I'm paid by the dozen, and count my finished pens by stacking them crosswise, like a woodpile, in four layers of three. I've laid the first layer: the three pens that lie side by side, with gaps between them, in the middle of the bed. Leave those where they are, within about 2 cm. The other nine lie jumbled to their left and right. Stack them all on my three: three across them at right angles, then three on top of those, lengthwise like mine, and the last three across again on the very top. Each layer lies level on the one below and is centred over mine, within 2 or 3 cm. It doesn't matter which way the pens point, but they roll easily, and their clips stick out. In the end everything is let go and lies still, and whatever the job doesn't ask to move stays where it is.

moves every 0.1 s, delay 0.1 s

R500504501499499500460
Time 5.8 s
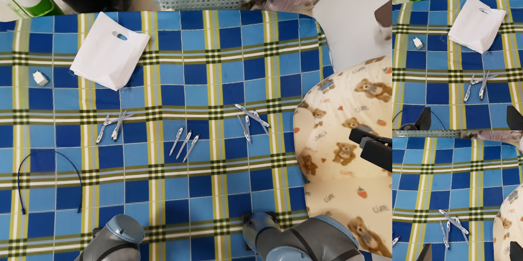C584 R578569259497587550600499509088 L398572245496588547600502505088

R500508501499498500460
R500526505496492499460
R500545508492487499490
R501567512489480498460
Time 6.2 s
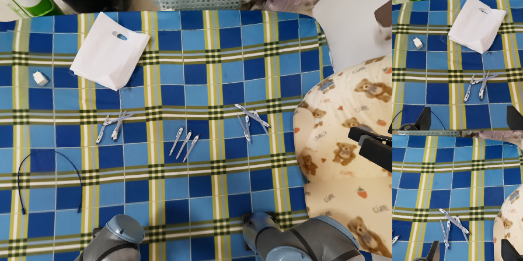C584 R578571259495587549599499511065 L398572245496588547600502505088

R501584515486476497465
R502595517484472496475
R502602518484470495475
R502605518483469493489
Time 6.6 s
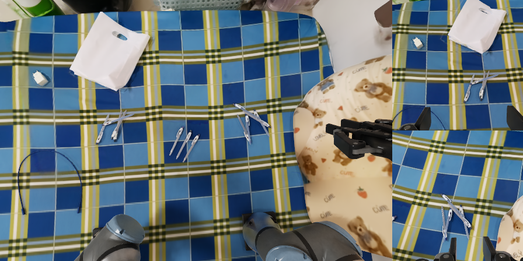C584 R578589263490592537595498530029 L398572245496588547600502505088

R503607518484469492500
R503608518484469491500
R503608518485469490500
R503608518485469489500
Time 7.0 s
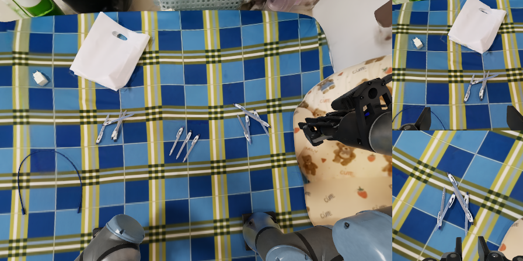C584 R579614267488597522584498554022 L398572245496588547600502505088

R503608518486469489500
R504601517487470489500
R503594516489472489500
R502572512491478491500
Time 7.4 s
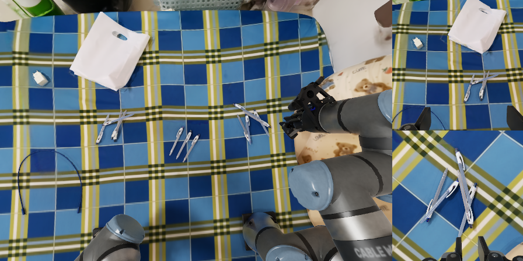C584 R580640272494600508568499573022 L398572245496588547600502505088

R501553508494484493500
R501533504496490495500
R500519502498495497500
R500510501499497499500
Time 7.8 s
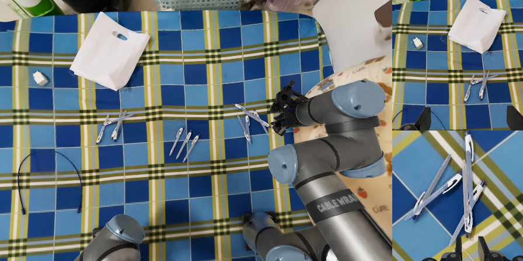C584 R580654275499600501556499583022 L398572245496588547600502505088

R500505500
R500503500
R500502500
hold
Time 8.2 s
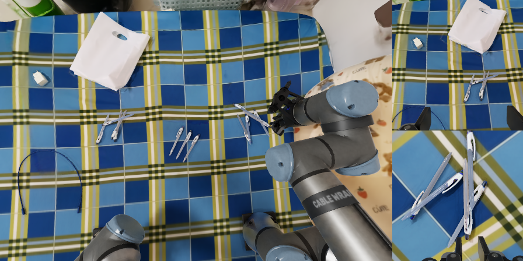C584 R580655275500600501554500584022 L398572245496588547600502505088

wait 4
R500507500
R500515500500500499500
R501528501499500498500
R502539502498500496500
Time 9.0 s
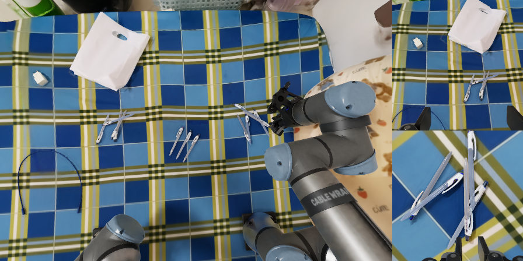C584 R580657275500600500554500584022 L398572245496588547600502505088

R502545503497500496500
R502547503497500496500
R501540502498500497500
R501532501
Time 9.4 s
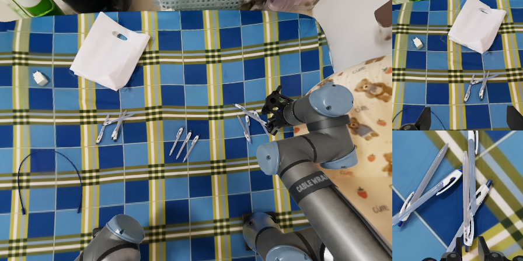C584 R581667275503600498554500584022 L398572245496588547600502505088

R500522501
R500515500
R500509500
R499506500
